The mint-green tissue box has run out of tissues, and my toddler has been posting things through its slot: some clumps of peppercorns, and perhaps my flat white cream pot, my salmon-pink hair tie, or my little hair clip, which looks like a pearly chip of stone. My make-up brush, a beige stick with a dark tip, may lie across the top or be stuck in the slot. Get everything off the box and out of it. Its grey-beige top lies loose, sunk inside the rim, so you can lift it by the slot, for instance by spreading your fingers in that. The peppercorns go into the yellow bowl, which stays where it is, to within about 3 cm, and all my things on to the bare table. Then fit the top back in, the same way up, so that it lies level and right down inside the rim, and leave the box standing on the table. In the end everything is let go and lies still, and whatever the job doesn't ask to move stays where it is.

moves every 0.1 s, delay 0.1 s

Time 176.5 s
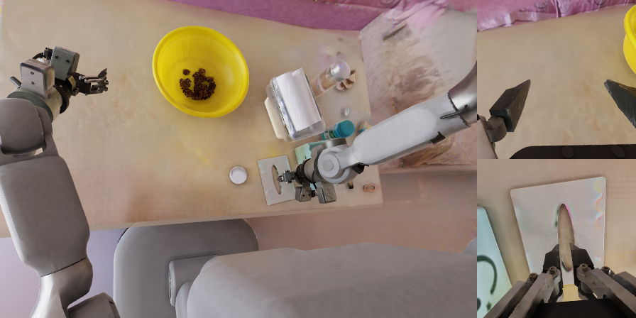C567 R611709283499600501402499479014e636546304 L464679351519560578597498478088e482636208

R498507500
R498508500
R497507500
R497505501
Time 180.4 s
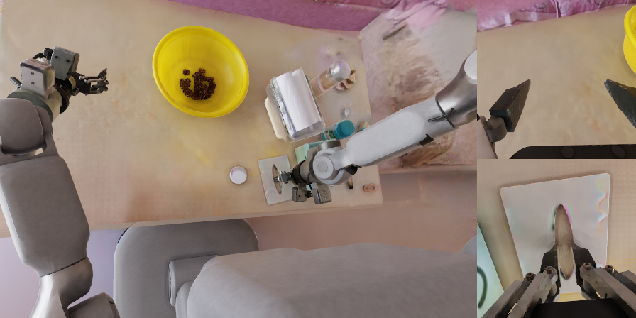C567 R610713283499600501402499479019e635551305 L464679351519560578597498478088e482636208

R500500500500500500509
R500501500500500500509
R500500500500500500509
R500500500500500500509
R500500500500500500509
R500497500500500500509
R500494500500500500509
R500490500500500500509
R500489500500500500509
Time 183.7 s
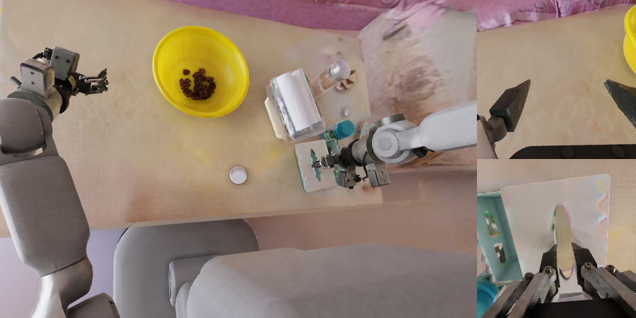C567 R631684292499600501403499477019e647517292 L464679351519560578597498478088e482636208

R512500506500501500509
R511500506500500500509
R511500506500500499509
R510500505501500499509
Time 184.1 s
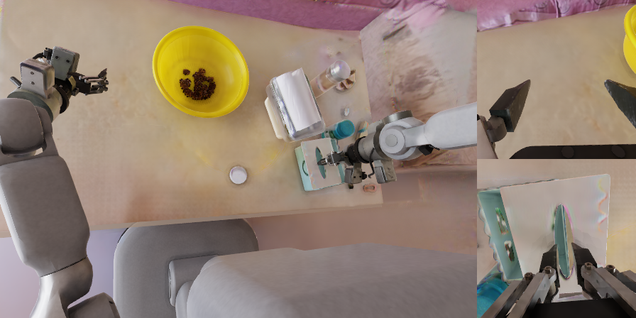C567 R636684294499600501402499478019e650516290 L464679351519560578597498478088e482636208

R508500504501500500509
R508500503500500500509
R508500504500500500509
R507500504500500500509
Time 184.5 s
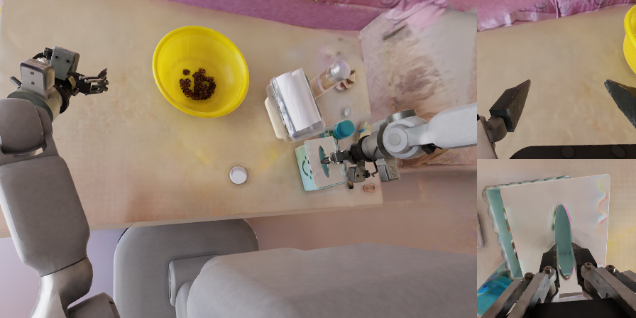C567 R639684295499600501403499478019e650516290 L464679351519560578597498478088e482636208

R505500502500500500509
R502500502500500500509
R501500501500500500509
R500500501500500500509
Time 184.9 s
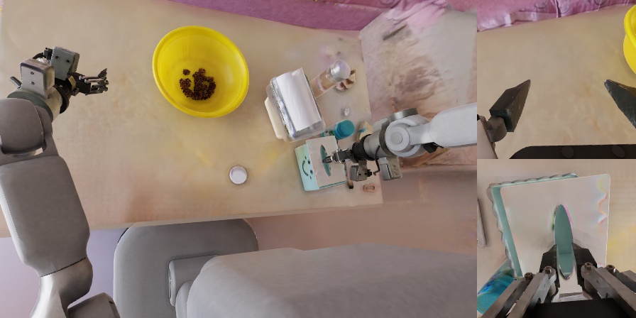C567 R640684296499600501403499478019e651516289 L464679351519560578597498478088e482636208

R500500500500500500509
R500500500500500500509
R508502501503500498509
R517505501506500496509
R521506496505501495509
R520507494505501495509
R511508496503500497509
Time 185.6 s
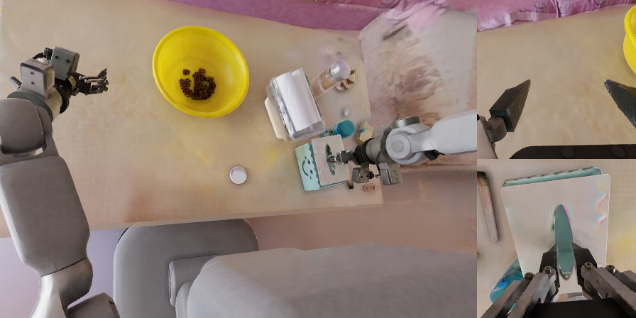C567 R647686298505599509403507478019e652518289 L464679351519560578597498478088e482636208

R503510494499500499509
R500509498499500500509
R499507500500500500509
R498504496500500501509
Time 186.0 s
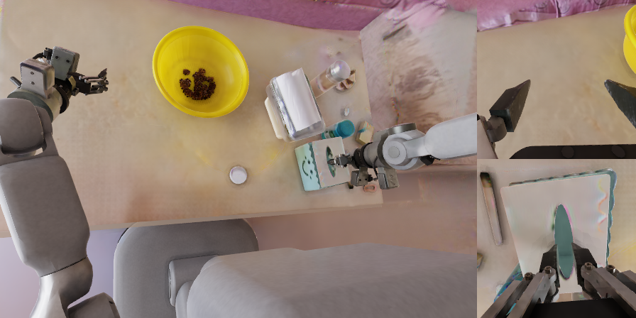C567 R649689296507599510403509478019e653521290 L464679351519560578597498478088e482636208

R496502494499500501509
R496501492499500500509
R496501492500500500509
R497501495500500500509
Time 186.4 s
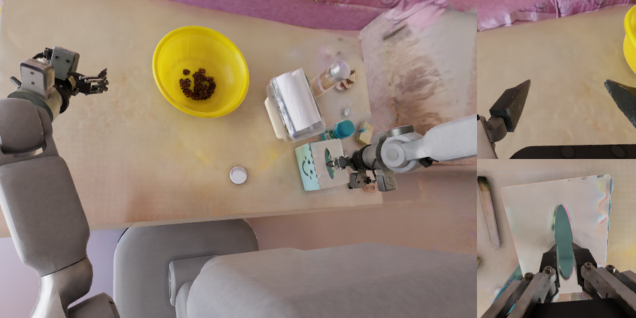C567 R647689295506599510403508478019e653522290 L464679351519560578597498478088e482636208

R498501497499500500509
R500501501499500501509
R502502504499500501509
R503504504498500501509
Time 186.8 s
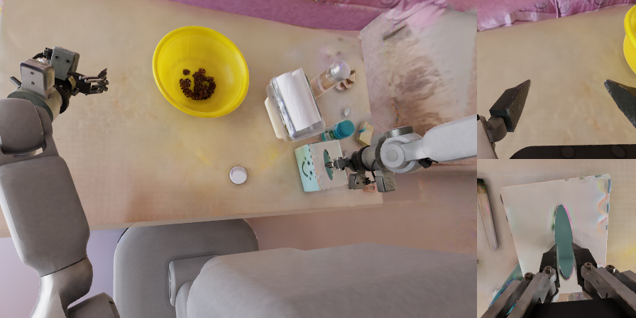C567 R647690294505599509403507478019e653522291 L464679351519560578597498478088e482636208

R502506502497500502509
R500505501498500502509
R500504500499500501509
R499502498499500501509
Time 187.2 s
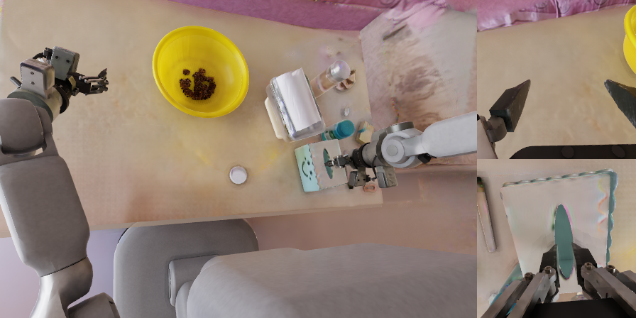C567 R648691295503600506402504478019e653523291 L464679351519560578597498478088e482636208

R498502498499500501509
R499502498499500501509
R499502498498500501509
R499503498497500502509
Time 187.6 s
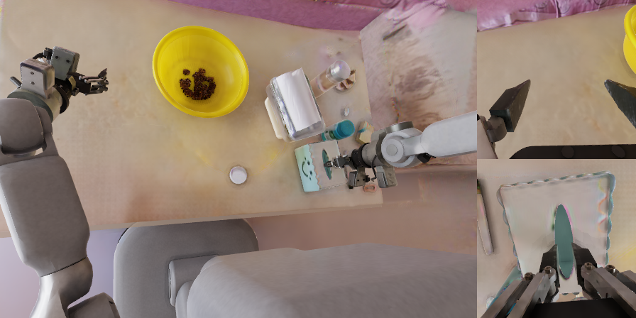C567 R647692294501600504402502478019e654524291 L464679351519560578597498478088e482636208

R499505499497500502509
R500504500498500501509
R500502500500500500509
R500500500500500500509
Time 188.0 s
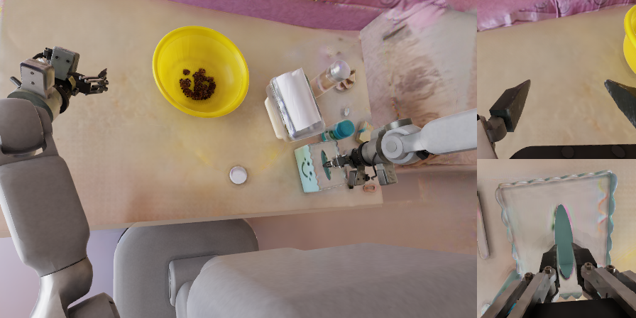C567 R647693294499600501402500478019e654525291 L464679351519560578597498478088e482636208

R499500499500500500509
R499500499500500500509
R500500500500500500509
R500500500500500500509
R499500500500500500488
R500500500500500500488
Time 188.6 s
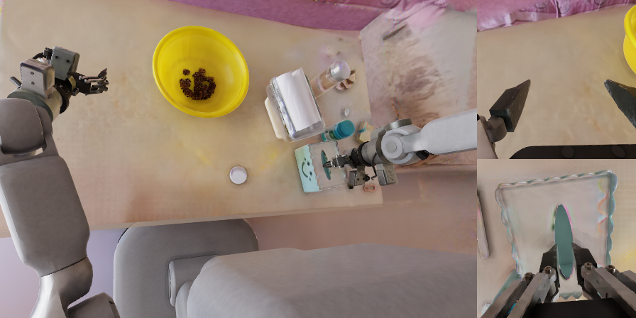C567 R647693294499600501402500478018e654525291 L464679351519560578597498478088e482636208

R500500500500500500491
hold
hold
hold
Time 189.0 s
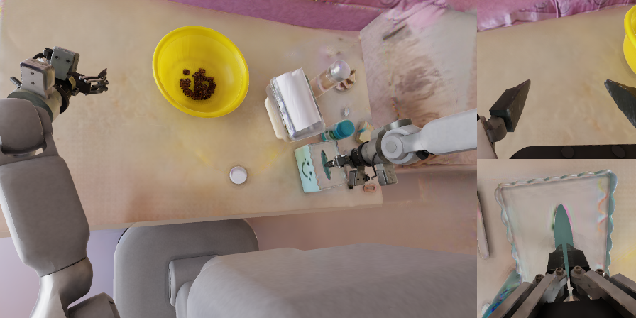C567 R647693294499600501402500478007e654524291 L464679351519560578597498478088e482636208

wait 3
R500489500
R500479500
R500466501500500500540
R501457501500500500540
R501458503501500500540
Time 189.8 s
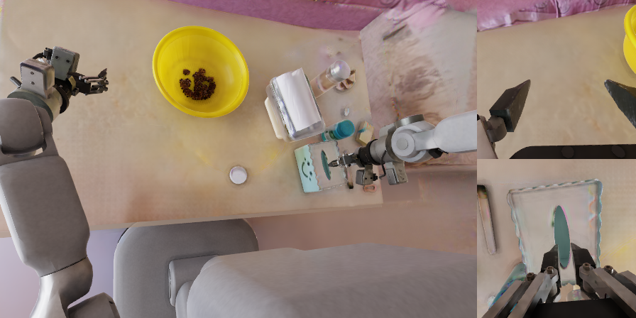C567 R647684293499600500402499479027e653516287 L464679351519560578597498478088e482636208

R502463503501500499540
R501479502501499499539
R501493502501499500526
R501499500500500500512
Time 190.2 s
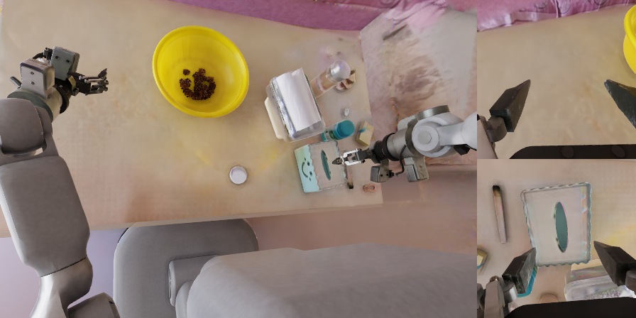C567 R647672294499600501402500478080e651504282 L464679351519560578597498478088e482636208

hold
hold
hold
hold
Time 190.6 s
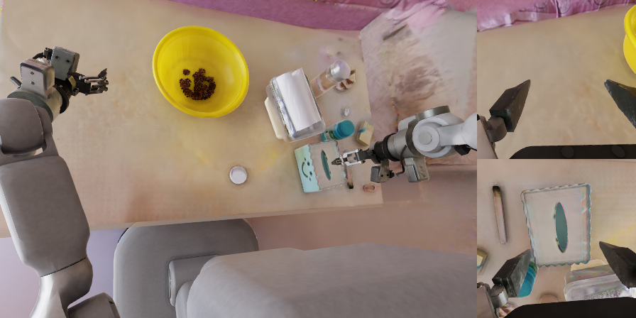C567 R647672294499600501402500478087e651504282 L464679351519560578597498478088e482636208

hold
hold
hold
hold
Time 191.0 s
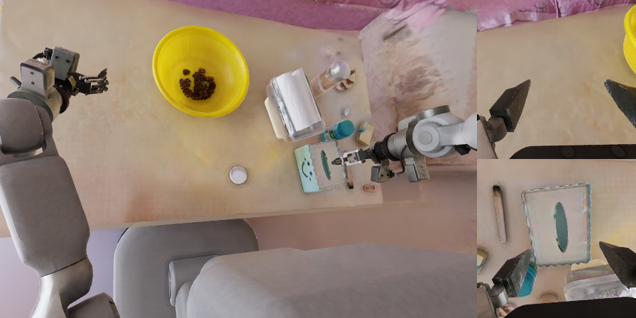C567 R647672294499600501402500478087e651504282 L464679351519560578597498478088e482636208

hold
hold
hold
hold
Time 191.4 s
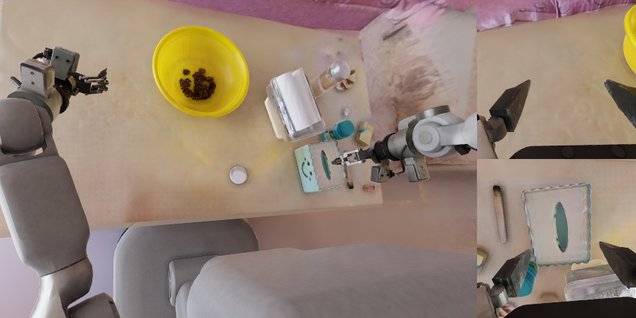C567 R647672294499600501402500478087e651504282 L464679351519560578597498478088e482636208

hold
hold
hold
hold
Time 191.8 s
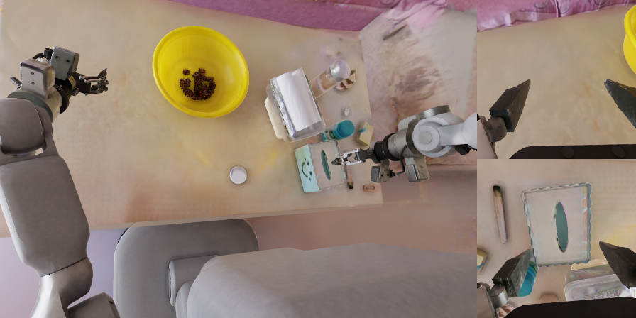C567 R647672294499600501402500478087e651504282 L464679351519560578597498478088e482636208

done
